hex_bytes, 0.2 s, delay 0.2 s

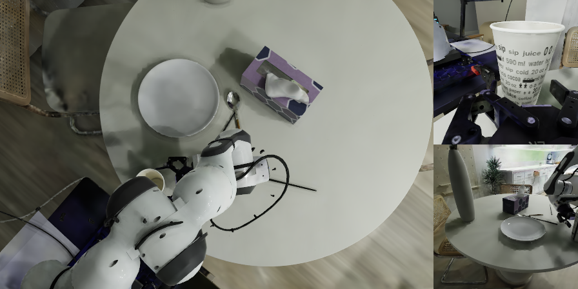R -181 1247 75, -97 21 -13, -12 2 99, 88. Camera 1321, 0 99 16, 100 0 0

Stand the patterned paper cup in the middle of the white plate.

8078038317F97FD7F600B
